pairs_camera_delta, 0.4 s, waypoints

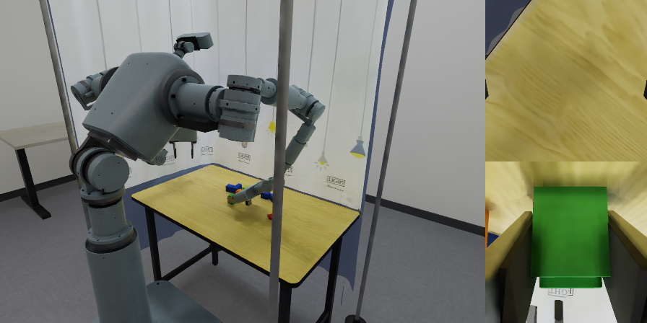R -48 181 1426, -65 32 69, -63 28 -72, 31. L -335 -34 1668, -1 94 35, 100 0 5, 88. Camera 686, 0 -94 -34

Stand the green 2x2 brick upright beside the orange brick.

R: position x=+2 y=-1 z=-4 rotation rx=-0.8 ry=+0.2 rz=-0.4 grip=-7 | L: position x=+2 y=+0 z=+0 rotation rx=+0.0 ry=+0.1 rz=+0.0 grip=-1
